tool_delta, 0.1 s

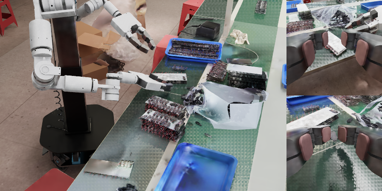R 142 1089 1707, 64 49 59, 66 3 -75, 20. L 41 960 1903, 67 46 -58, -67 4 -74, 45. Base. Camera 1131, 0 56 83, 100 0 0

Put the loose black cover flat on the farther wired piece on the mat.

R492494490487500509499 L500500500500500500502
